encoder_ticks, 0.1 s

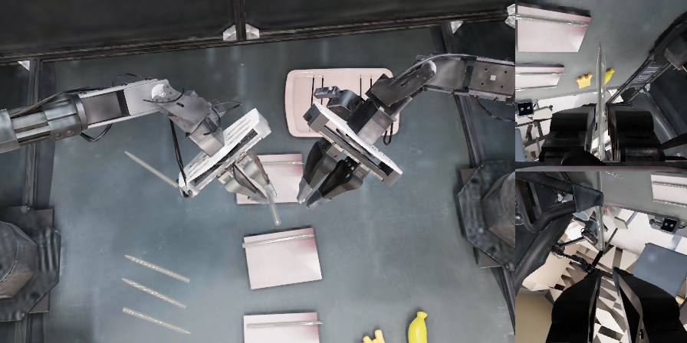R joints -23 -14 27 62 58 54, -4 -63 274, -52 69 -50, -44 -72 -53, 9. L joints 22 5 13 -53 54 -63, 26 -10 208, -49 -60 -64, 44 -80 41, 7. Camera -184 14 937, 32 -2 -95, -10 -100 -1
1784,1890,2357,2758,2710,2667,9,2295,2110,2197,1441,2666,1337,7

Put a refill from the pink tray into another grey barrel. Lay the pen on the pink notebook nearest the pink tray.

1740,1917,2257,2612,2794,2747,9,2273,2120,2149,1544,2686,1333,0
